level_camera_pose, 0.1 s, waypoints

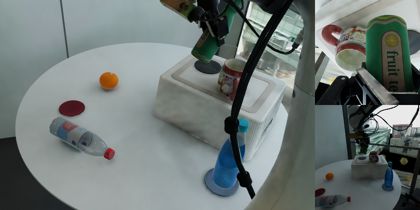R 197 385 816, 38 91 13, -45 6 89, 63. Camera 702, 5 62 78, 100 -8 0
R549596454538591513455506589063

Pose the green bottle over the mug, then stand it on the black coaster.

R551600468552583522456504590023
